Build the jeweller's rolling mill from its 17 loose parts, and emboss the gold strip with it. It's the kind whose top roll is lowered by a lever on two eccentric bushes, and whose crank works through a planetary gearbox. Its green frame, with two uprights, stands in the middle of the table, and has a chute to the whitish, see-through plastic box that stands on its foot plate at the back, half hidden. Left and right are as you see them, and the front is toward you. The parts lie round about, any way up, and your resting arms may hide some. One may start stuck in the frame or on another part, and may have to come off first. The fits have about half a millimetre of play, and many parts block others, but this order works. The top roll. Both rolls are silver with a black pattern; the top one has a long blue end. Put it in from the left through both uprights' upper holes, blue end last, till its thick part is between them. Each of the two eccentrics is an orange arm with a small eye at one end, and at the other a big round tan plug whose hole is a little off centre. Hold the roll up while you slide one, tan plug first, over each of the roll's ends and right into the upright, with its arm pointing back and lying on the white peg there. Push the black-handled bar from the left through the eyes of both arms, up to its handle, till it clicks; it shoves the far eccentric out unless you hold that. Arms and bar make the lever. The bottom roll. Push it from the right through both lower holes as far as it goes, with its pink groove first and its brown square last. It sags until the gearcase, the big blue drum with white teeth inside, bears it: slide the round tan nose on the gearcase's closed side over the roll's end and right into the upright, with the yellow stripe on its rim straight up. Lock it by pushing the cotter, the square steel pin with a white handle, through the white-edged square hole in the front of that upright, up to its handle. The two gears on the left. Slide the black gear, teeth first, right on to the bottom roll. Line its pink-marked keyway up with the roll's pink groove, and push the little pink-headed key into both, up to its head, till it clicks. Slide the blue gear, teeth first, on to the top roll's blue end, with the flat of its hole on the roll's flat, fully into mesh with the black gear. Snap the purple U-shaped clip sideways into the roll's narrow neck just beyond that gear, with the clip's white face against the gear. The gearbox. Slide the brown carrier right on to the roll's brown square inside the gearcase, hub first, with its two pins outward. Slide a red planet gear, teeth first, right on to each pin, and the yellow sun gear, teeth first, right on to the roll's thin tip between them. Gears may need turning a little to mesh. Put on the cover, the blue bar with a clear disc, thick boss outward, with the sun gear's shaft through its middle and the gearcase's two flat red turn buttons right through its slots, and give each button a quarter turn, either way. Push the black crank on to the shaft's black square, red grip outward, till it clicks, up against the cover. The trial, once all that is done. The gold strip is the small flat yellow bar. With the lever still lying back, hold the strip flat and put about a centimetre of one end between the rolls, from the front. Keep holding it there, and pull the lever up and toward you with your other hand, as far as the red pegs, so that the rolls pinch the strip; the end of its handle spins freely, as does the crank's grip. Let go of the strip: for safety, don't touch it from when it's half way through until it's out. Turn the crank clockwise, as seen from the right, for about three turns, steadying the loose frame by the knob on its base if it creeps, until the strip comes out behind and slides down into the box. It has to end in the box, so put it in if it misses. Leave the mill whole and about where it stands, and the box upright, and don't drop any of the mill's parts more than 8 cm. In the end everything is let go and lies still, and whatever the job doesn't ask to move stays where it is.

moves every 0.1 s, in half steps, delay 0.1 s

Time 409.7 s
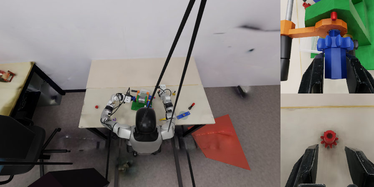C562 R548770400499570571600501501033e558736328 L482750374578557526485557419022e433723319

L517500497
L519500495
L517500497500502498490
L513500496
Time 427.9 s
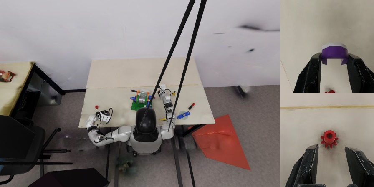C562 R548770400499570571600501501033e558736328 L424764345536578551479560423028e425722284

L506494521497472461490
L505494521499470461490
L505496517497470459490
L503498517497470459490
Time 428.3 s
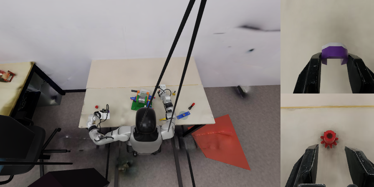C562 R548770400499570571600501501033e558736328 L425764348543572554503559420028e425723285

L503498517497470459490
L504502515497470461490
L509504516497470461490
L513504518496470463490
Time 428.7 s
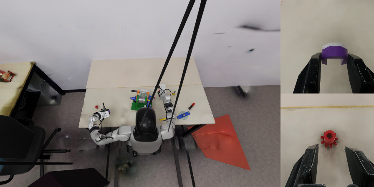C562 R548770400499570571600501501033e558736328 L427766350549563560530553421028e426727285

L523504522496470463490
L527506523496470463490
L535512522495470461490
L536512524496470463490
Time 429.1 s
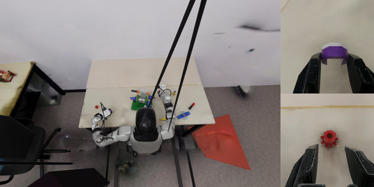C562 R548770400499570571600501501033e558736328 L431768353550554568555541427029e428730283

L540514525494470462490
L544514528494470462490
L546516526494472464490
L544514526495476469490
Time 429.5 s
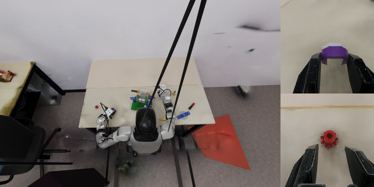C562 R548770400499570571600501501033e558736328 L440772357547545576577522439029e431735281

L537508523496482475490
L530508517497486481490e506510503
L524504516498488486490
L522502514500490488490
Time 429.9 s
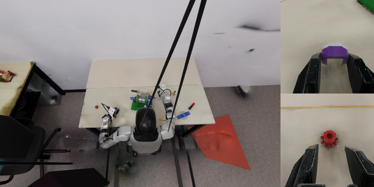C562 R548770400499570571600501501033e558736328 L445774360545542579584511447029e433738281

L520498514500492490490
L518500511500494490490
L518500511500494490490
L516500511502494490490
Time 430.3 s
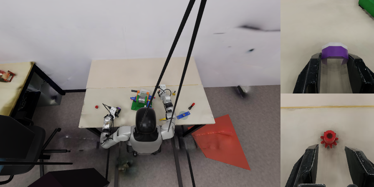C562 R548770400499570571600501501033e558736328 L448776361543540581587505452029e434740281

L515498509501494492490
L509494506
L505492505
L503492505
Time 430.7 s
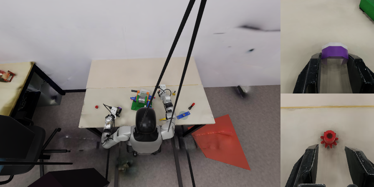C562 R548770400499570571600501501033e558736328 L450776362542539582589502454029e435741281

L504494503
L504494503
L503492505
L504494503
L504494503
L504494503
L504494503
L504494503
L504494503
L502494502
L502496502
hold
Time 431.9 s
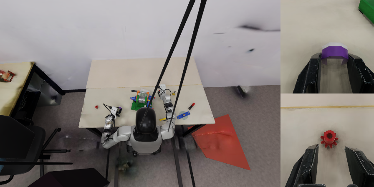C562 R548770400499570571600501501033e558736328 L450776362542538582589502454029e435741282

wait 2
L498504502
L500508502
L498514500
L498518498
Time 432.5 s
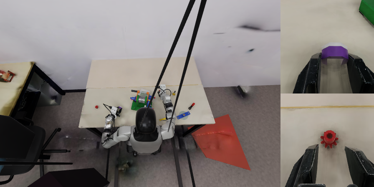C562 R548770400499570571600501501033e558736328 L450776363542537583589501454029e435741282

L496518497
L496518497
L498516498
L498516498
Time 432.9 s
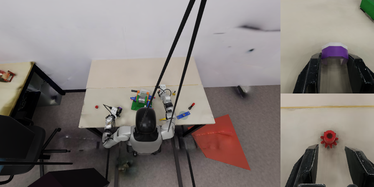C562 R548770400499570571600501501033e558736328 L450778363542537583589501455029e436742282

L498512498
L498510498
L498506498
L500506500
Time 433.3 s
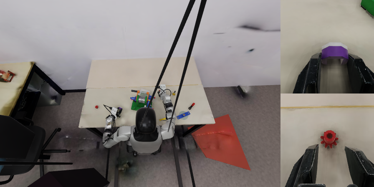C562 R548770400499570571600501501033e558736328 L450779363542537583589501455029e436743283

L498506498
L498506498
L498506498
L498506498
L498506498
L498506498
L498506498
L498506498
L498506498
L498506498
L498506498
L498506498
L498506498
L498506498
L498506498
L498506498
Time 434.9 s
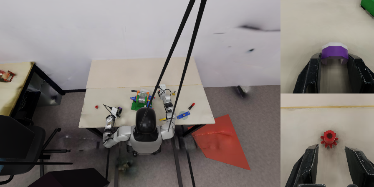C562 R548770400499570571600501501033e558736328 L450779363542537583589502454029e437743283

L498504498
L500500500500500500490
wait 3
L500500500500500500526
L500500500500500500526
L500500500500500500521
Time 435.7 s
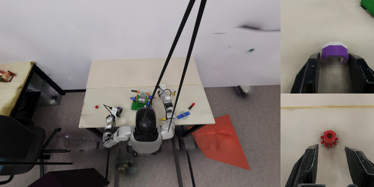C562 R548770400499570571600501501033e558736328 L450779363542537583589502454041e437743283

hold
hold
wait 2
L492490486
L486484473
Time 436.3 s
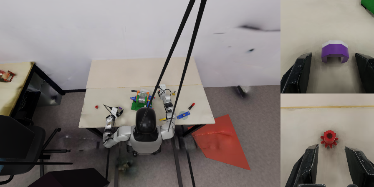C562 R548770400499570571600501501033e558736328 L450780362542538582589501454053e436743282

L488484478
L486476485
L487478484
L485480481
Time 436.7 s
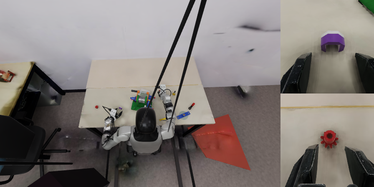C562 R548770400499570571600501501033e558736328 L448779357542539582589502454053e436741279

L490482488
L496482499491500507491
L499482504476500512491
L505482509465500516494
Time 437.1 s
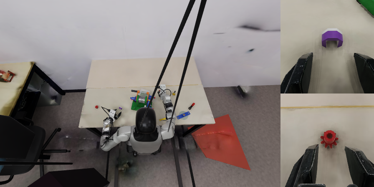C562 R548770400499570571600501501033e558736328 L447776356541545580588503453045e433737278

L507484507463500516500
L505488505474500510500
L502492502489498504500
L498496502
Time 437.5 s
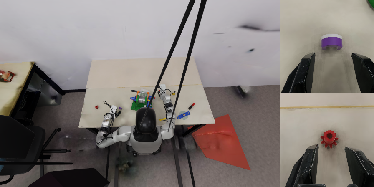C562 R548770400499570571600501501033e558736328 L447775357538560571588502452044e429731281

L497494504
L497494504
L498494502
L498494502
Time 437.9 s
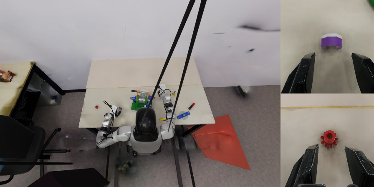C562 R548770400499570571600501501033e558736328 L447775357537560571588502453044e428731281

L497494504
L495496503
L495496503
L495496503
L495496503
L495494503
L497494504
L497496504
L498496502
L498496502
L498496502
L498496502
L498496502
L498496502
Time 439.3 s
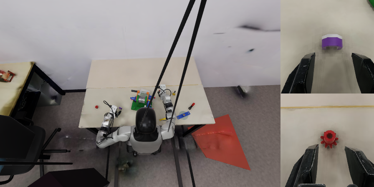C562 R548770400499570571600501501033e558736328 L447774357537560571588502453044e428731281

hold
hold
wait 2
L506510511
L511518520
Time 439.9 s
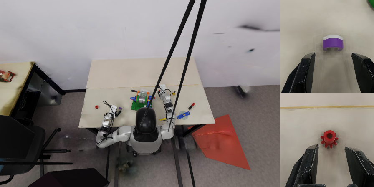C562 R548770400499570571600501501033e558736328 L447774358537559572588502453044e429732282

L512524522
L507524509
L505522507
L504516511
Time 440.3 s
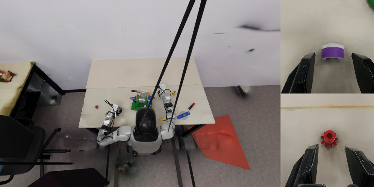C562 R548770400499570571600501501033e558736328 L449776361537559572588501453044e429734285

L506516513
L506516511
L507516509
L506516511
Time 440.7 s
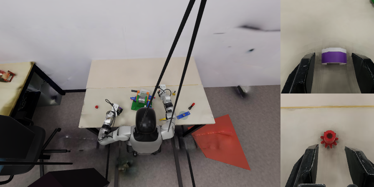C562 R548770400499570571600501501033e558736328 L450778363537559572588501453044e430735287

L505514509
L503510505498500500460
L502506500498500500460
L504502501500500500471
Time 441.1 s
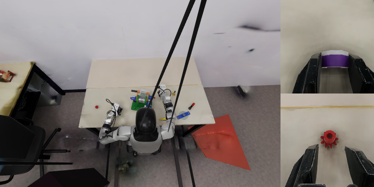C562 R548770400499570571600501501033e558736328 L451779364537560571588501453028e430736288

L504502503500500500473
L504502503500500500473
L504502501500500500473
L504502501
L504502501
L504502501
L504502501
L504502501
L504502501
L504502501
L504502501
L504502501
L504502501
L504502501
L504502501
L504502501
L504502501
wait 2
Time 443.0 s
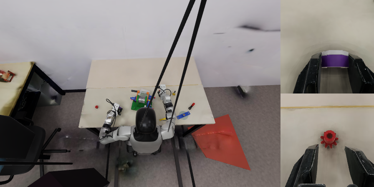C562 R548770400499570571600501501033e558736328 L451779364537559572589501454028e431736288

hold
L500490498
L500476498
L498464500
L497454504
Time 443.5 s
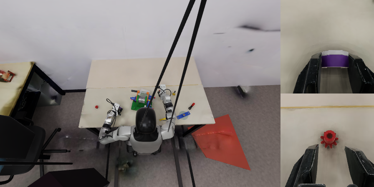C562 R548770400499570571600501501033e558736328 L451777364537561571588501453028e430735288

L510446510511512504490
L524440516521524508490
L531434520529532511490
L532432524532536514490
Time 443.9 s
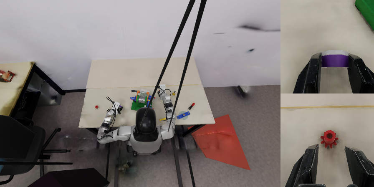C562 R548770400499570571600501501033e558736328 L454770365541557571584506446028e428733289

L532432524532538516490
L533436522530536515490
L531444520528536515490
L529446519528536517490
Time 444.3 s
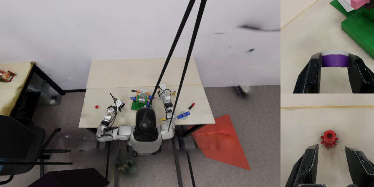C562 R548770400499570571600501501033e558736328 L460760369553548569569522431028e427730292

L527450521528536517490
L525454519525536519490
L524460514525536519490
L523464508525536519490
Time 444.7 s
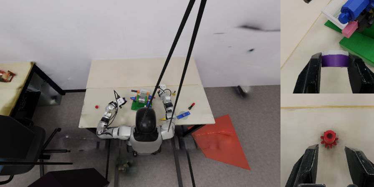C562 R548770400499570571600501501033e558736328 L466751372564543563550539423028e427729298

L520470501525534519490
L521472497525534519490
L519478495525536519490
L517482495523534518490
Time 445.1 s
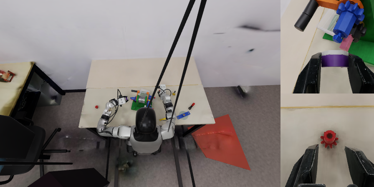C562 R548770400499570571600501501033e558736328 L470747373573542554527555421028e428728302

L511488496518524511490
L509492495516522511490
L511492496516526513490
L509490497516524513490
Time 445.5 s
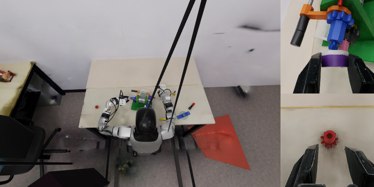C562 R548770400499570571600501501033e558736328 L473745372578544545507566425028e429729306

L509494495516526513490
L511496494518530515490
L509494497514522511490
L500496498507510505490
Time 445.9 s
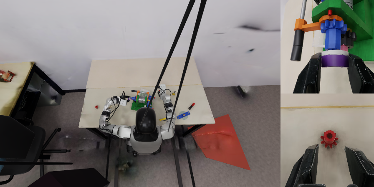C562 R548770400499570571600501501033e558736328 L475745371581547536489572431028e430729310

L498496500
L498492502
L497492504
L497492504
L499492504
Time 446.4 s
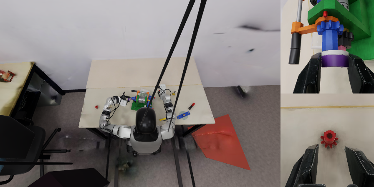C562 R548770400499570571600501501033e558736328 L475746371581548535488571431028e431729311

L500490502
L500490502
L499490504
L499490504
L499490504
L499490504
L499490504
L500490502
L499490504
L500492502
L500492502
L500492502
L500492502
L500492502
L500492502
L500492502
L500494502
L500494502
L500496502
L499498504502500500490
L501500506502498502490
L503504509
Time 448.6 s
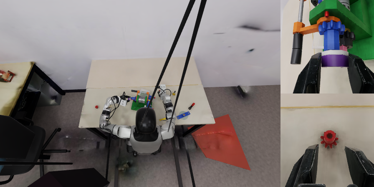C562 R548770400499570571600501501033e558736328 L475745371581547536488573432028e431729311

L503510509499496504490
L503506507
L499506504
hold
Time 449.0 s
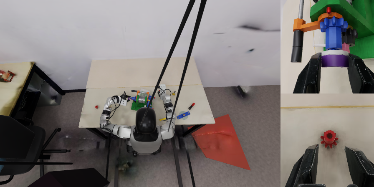C562 R548770400499570571600501501033e558736328 L475746372579548537488572432028e431729311

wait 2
L502502500
hold
L506502499
L511500498
L515500496500502500490
L515502494
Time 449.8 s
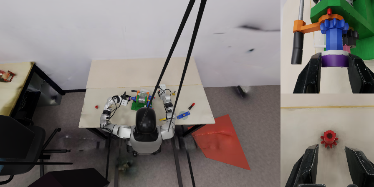C562 R548770400499570571600501501033e558736328 L476746372579548537488573432028e431729311

L509502495
L505500497
L500500500
hold
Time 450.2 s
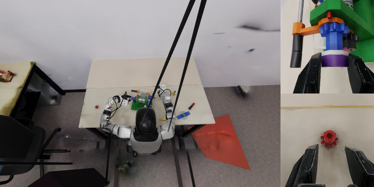C562 R548770400499570571600501501033e558736328 L477746372579548537488572432028e431729311

hold
hold
hold
L502502498500498500490
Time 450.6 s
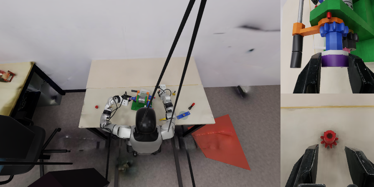C562 R548770400499570571600501501033e558736328 L477746372579548537487572432028e431729312

L502504498
L502506500
L502506502
L503508505
L503510507
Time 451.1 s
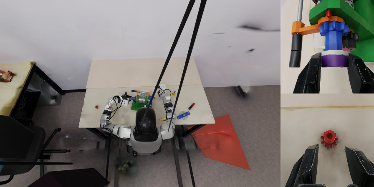C562 R548770400499570571600501501033e558736328 L477747373579548538488573432028e432729312

L503512507
L503514509
L502518511
L504520513
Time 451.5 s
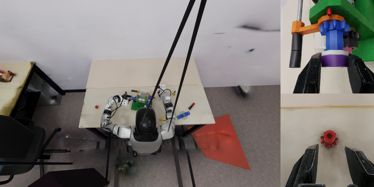C562 R548770400499570571600501501033e558736328 L477747373580548536486573434028e432730313

L500500500500500500490
L500500500
L501494496
hold
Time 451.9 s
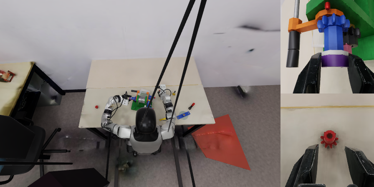C562 R548770400499570571600501501033e558736328 L477749375579549537486573433029e433730314

hold
hold
L500502500498498500490
L500506502496496499490
L501508504
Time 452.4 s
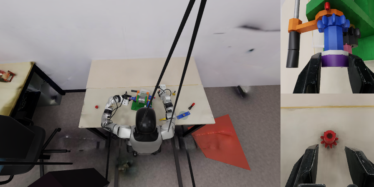C562 R548770400499570571600501501033e558736328 L477749375579549537487573433029e433731314

L503510507
L501514506
L497518506497496504490
L495518503495496503490
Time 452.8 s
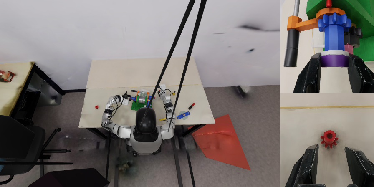C562 R548770400499570571600501501033e558736328 L478749375580548537488573432029e434731314

L497516504495496503490
L498514502
L498514502
L498514502
L498514502
L498514502
L498514502
L498514502
L500508502498498502490
L500500502500498500490
L500502502500498500526
L500502502500498500526
L500504500500498500521
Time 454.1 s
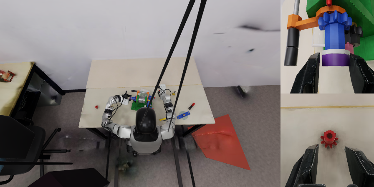C562 R548770400499570571600501501033e558736328 L477749376579548538488573432041e434731314

hold
hold
hold
hold
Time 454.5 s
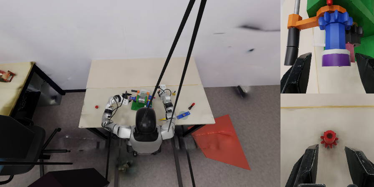C562 R548770400499570571600501501033e558735328 L477750376579548538488573432053e434731314

R500510510500498500500
R501520518500496500500
R502526523
R501524520500496498500
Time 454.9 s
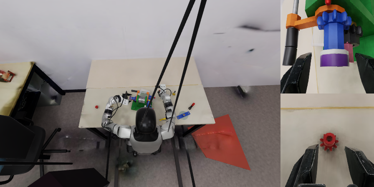C562 R548773403498570571600502502033e557734329 L477750376579548538488573432053e434731314

R501520518
R502512511
R501512508
R498510510500496498500
